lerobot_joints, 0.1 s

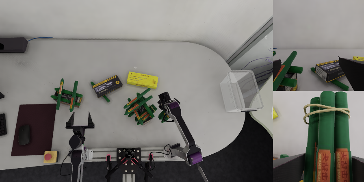R joints 19 80 69 -71 14 62, 253 -254 177, 17 -20 -97, -70 -72 2, 56. L joints -1 1 1 -2 0 -1, 239 289 194, 100 -1 -3, -1 -100 1, 88. Camera -7 14 1301, 33 -6 -94, -2 -100 5
{"right_j1.pos": 18.5, "right_j2.pos": 80.5, "right_j3.pos": 68.5, "right_j4.pos": -71.3, "right_j5.pos": 13.8, "right_j6.pos": 62.4, "right_grip.pos": 63, "left_j1.pos": -0.6, "left_j2.pos": 0.9, "left_j3.pos": 0.7, "left_j4.pos": -2.1, "left_j5.pos": 0.2, "left_j6.pos": -0.5, "left_grip.pos": 99}

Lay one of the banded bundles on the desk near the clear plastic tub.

{"right_j1.pos": 9.5, "right_j2.pos": 79.3, "right_j3.pos": 65.9, "right_j4.pos": -66.6, "right_j5.pos": 12.9, "right_j6.pos": 53.7, "right_grip.pos": 17, "left_j1.pos": -0.6, "left_j2.pos": 0.9, "left_j3.pos": 0.7, "left_j4.pos": -2.1, "left_j5.pos": 0.2, "left_j6.pos": -0.5, "left_grip.pos": 99}
